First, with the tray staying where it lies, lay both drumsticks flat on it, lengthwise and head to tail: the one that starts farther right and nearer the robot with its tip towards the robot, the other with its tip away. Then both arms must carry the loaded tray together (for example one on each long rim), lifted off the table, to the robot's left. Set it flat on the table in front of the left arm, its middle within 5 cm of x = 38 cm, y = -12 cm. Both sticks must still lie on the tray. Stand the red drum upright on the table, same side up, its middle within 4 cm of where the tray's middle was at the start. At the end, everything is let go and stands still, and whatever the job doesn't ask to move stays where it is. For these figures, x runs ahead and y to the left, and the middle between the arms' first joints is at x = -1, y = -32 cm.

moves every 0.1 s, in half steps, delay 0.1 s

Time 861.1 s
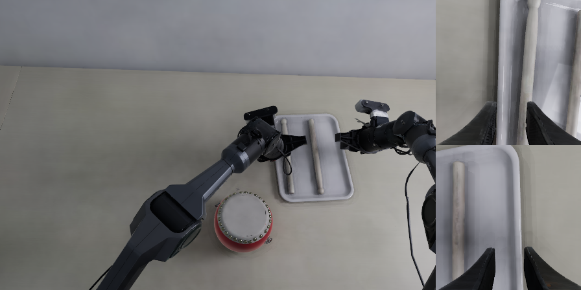C562 R591724371472591530596528504025 L544722365529591530594468505025

R502494500 L502508498
R502494500 L502508498
R502494500 L502506498
R502494498 L502508498
R502494500 L502506498
R502496498 L502506496
R502496498 L502504496
R502496498 L502504496
R502494500 L502504496
R502494500 L502504496
R502496500 L502504496
L502504496
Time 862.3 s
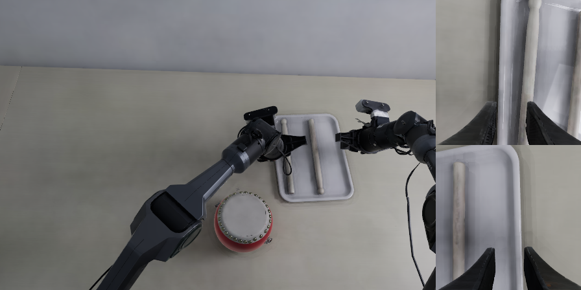C562 R591724371472591531596528504025 L544723365529591531595468505025

L502504498
L502504498
L502504498
L500504498
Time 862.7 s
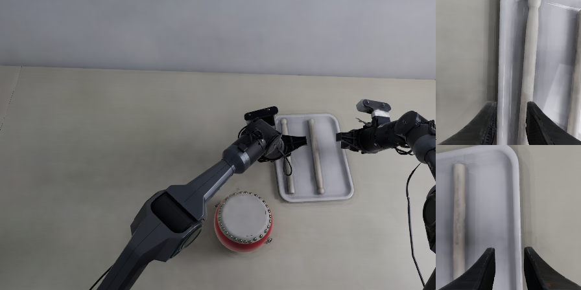C562 R592723371472591531596528504025 L544723365529591531595468505025

L500504498
hold
R498514500 L502518502
R496528502 L504530502
R496538504 L506540504
R496550506 L508542508
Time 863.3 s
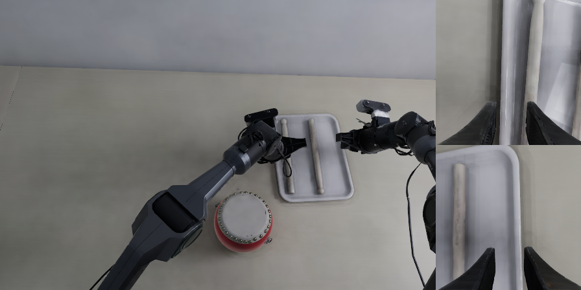C562 R592724371472590532596529504025 L544725365528591530595469505025

R494550504 L508538508
R494548502 L506534508
R494540502 L506526508
R492534502 L506522506
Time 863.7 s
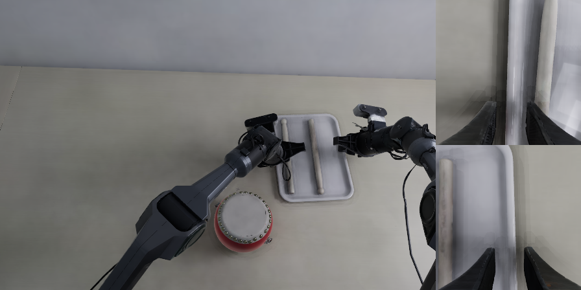C562 R592730372472590532596529504025 L544731365528591530595470505025

R492526500 L504516504
R492518498 L504508504
R494514498 L504502502
R494514498 L504502502
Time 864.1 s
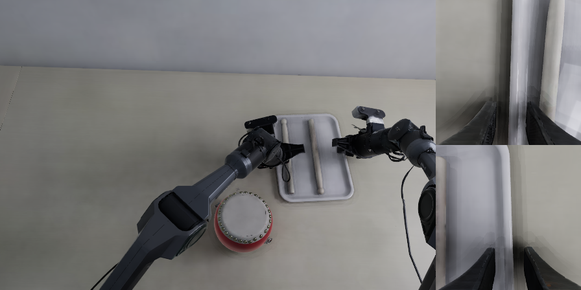C562 R592732372472590532596529504025 L544734365528591530595470505025

R494514498 L504502502
R494514498 L504502504
R494514498 L502502502
R492514498
R494510498 L502500502
R496506500 L504500504
R496504500 L504500504
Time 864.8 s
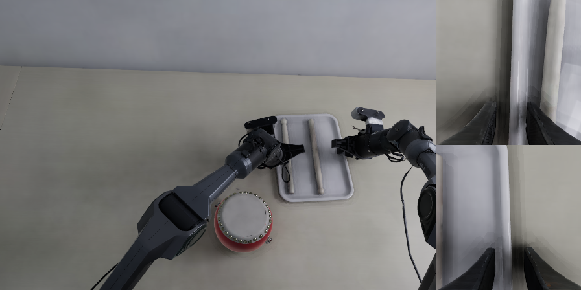C562 R592733372472591532596529503025 L544734365528591530595470505025

R496504500 L504498504
R496502500 L504498504
R496504500 L504498504
R496504500 L504498504
R496502500 L504498504
R496502500 L504498504
R496502500 L502500502
R496502500 L502498502
R496502500
R496502500
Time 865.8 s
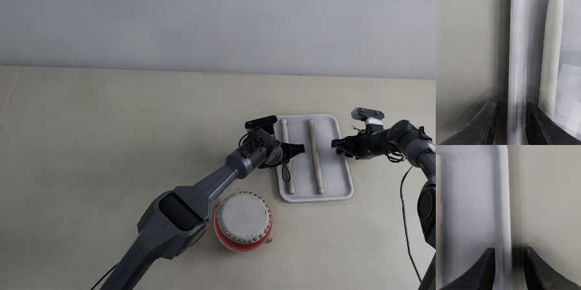C562 R592733372472591532596529503025 L545734366528591530595469505025

hold
hold
hold
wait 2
R500500500502500500476 L500502500500500500475
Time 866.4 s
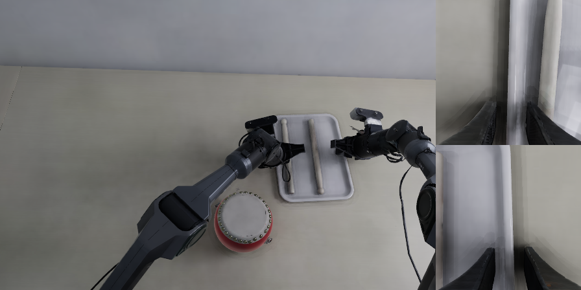C562 R591734371472591531596529504025 L545734366528591531595469505025

R500500500502500500476 L500500500500500500475
R502502500500500500489 L498502500498500500488
R504502500500500500490 L496504498498500500489
R504502500500500500490 L496504498498500500489
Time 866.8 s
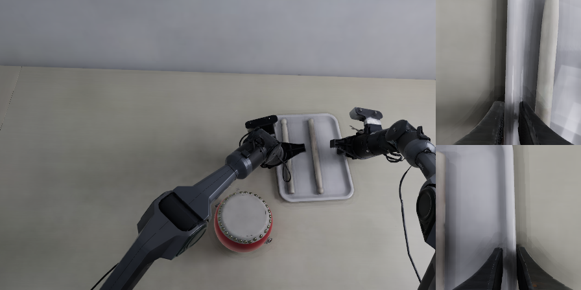C562 R591734372471590532596529504011 L545733366529590531595468505012

R502502500500500500490 L496504498498500502489
L496504498
L496504498
L496504498
R504502500 L496504498
L496504498
L498504498
L498504498
L498502498
L496504498
L496504498
L498504498
R498490500 L494492500
R494478502 L490480500
R482464507 L480466505
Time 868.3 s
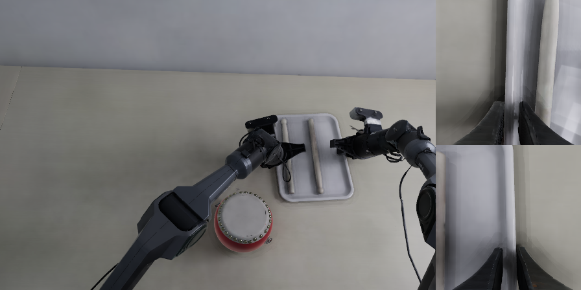C562 R591733372471590532596529504011 L545733366529591531595468505012

R475450511 L472452509
R455442522 L453446520
R441438531 L437446529
R422444536 L418452534
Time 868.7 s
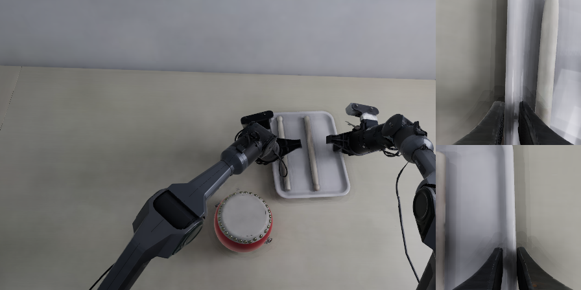C562 R586730373470591529595530504011 L541729367528591530595469506012

R408452537 L406462535
R391464529 L391474527
R383472522 L381480522
R376478512 L374486512
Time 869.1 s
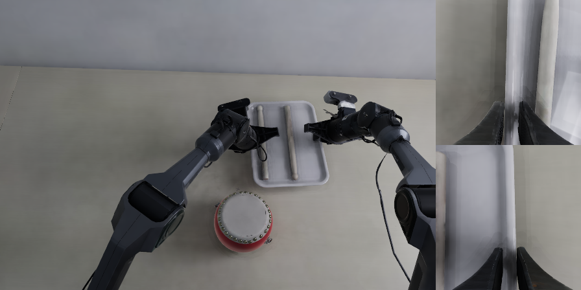C562 R568725378471591529595530504011 L522725372528592529595469506011

R372478508 L370486508
R372478504 L370488504
R372480504506502500490 L368488502506502500490
R374480504506502500490 L370486500506502500490
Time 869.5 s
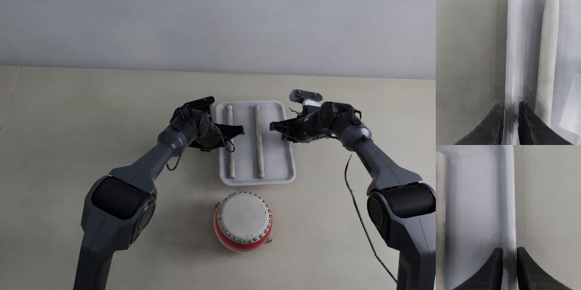C562 R549725378471591529596529503011 L503725372528592528595469506011

R374480502506502500490 L370486500
R374478502 L372486498
R374480500 L372488496
R377480492504500500490 L375488486
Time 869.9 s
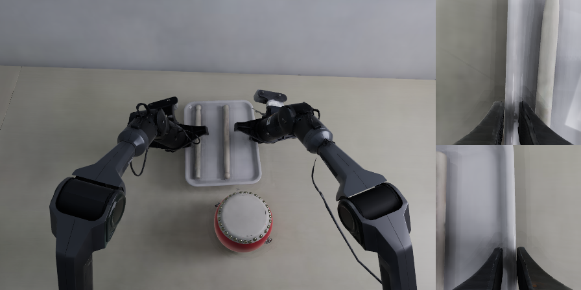C562 R527725378471591530596529504011 L481724372528592529595469506011

R383482484 L381488478504500500490
R396482465 L394488461
R408482452 L405490449
R429484439 L427492437
